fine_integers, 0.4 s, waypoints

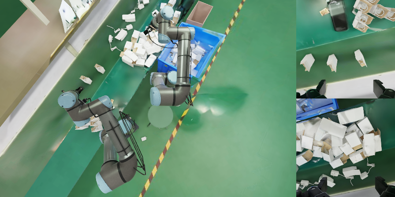R 376 -367 413, 48 1 -88, 2 100 2, 88. L 371 365 420, 49 2 -87, -1 100 1, 88. Camera -159 178 1349, 16 -16 -98, -71 -71 0
37615,-36702,41302,305,26370,174,8760,37054,36525,42047,-112,26320,198,8760

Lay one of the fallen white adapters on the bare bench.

37396,-33354,38139,-976,26976,475,8760,37054,36525,42047,-112,26320,198,8760
